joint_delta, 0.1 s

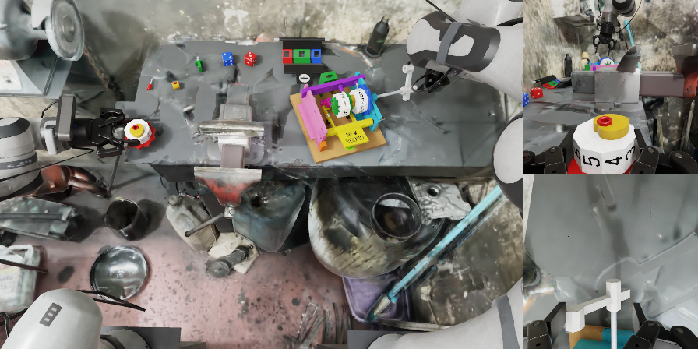R joints -14 31 5 -103 4 146 61, 701 -409 130, 22 5 -97, -94 -26 -22, 72. L joints 70 71 -46 -99 -28 109 134, 558 332 62, 11 -99 -10, -99 -11 0, 63. Camera 72 -2 922, 39 0 -92, 2 -100 1

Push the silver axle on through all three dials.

R482465506437503502467501 L500500500500500500500459
